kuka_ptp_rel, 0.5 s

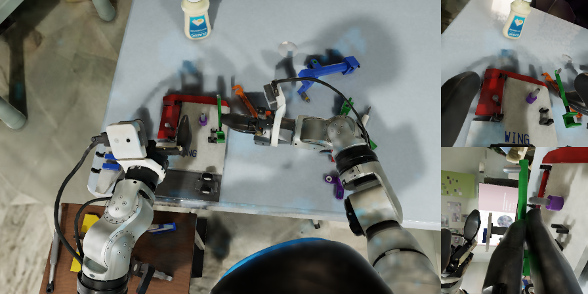R joints -50 -30 2 45 83 61 26, 367 -62 71, 52 84 -15, 5 -21 -98, 7. L joints -37 28 -10 -18 -61 41 20, 372 49 135, 84 -48 -28, -38 -86 33, 78. Camera 111 33 661, 33 -11 -94, -32 -95 0

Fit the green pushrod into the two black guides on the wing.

R: GRIP(0.0)
L: PTP_REL {A1 -4.13, A2 -7.28, A3 -6.97, A4 -1.04, A5 -11.06, A6 5.82, A7 24.30}
